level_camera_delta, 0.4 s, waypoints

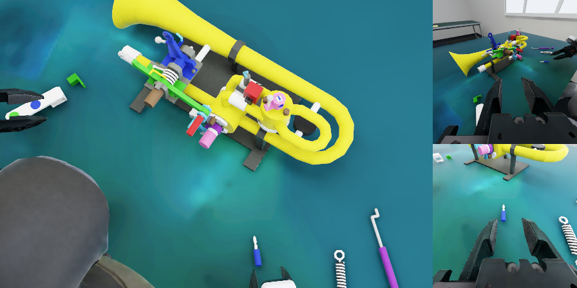R 82 906 125, -8 48 87, 99 -1 10, 40. L -270 769 354, 93 31 22, 24 -2 -97, 32. Camera 949, 0 93 36, 100 0 0

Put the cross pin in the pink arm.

R495506489490501501501 L500500500500500500499
